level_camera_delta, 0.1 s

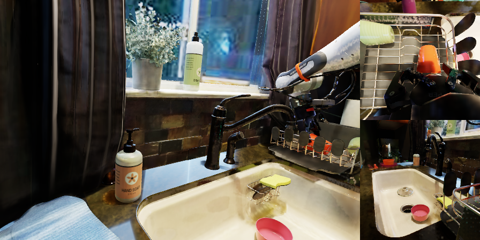R 626 226 837, 25 89 -38, -84 0 -54, 88. Camera 318, 2 20 98, 100 -8 0

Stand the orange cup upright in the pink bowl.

R500500500500500500460
